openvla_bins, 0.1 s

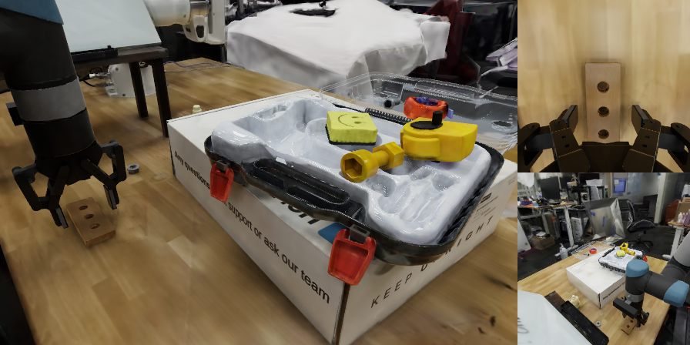R -259 55 514, 2 86 51, 78 -33 53, 62. Camera 331, -1 -86 -51

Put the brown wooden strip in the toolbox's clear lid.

128 128 128 128 128 128 174
